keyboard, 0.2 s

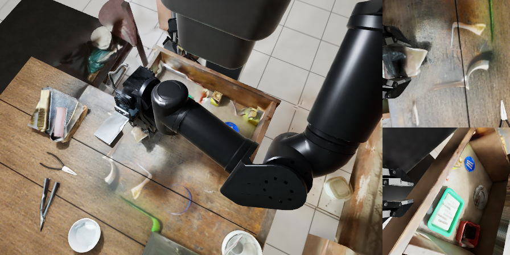R -39 761 563, 9 74 -66, -99 0 -14, 26. L -145 644 198, -10 98 -15, -84 0 55, 55. Camera 691, 0 96 30, 100 0 0

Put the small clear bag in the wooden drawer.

L> d37 r1 s4 e12 x25
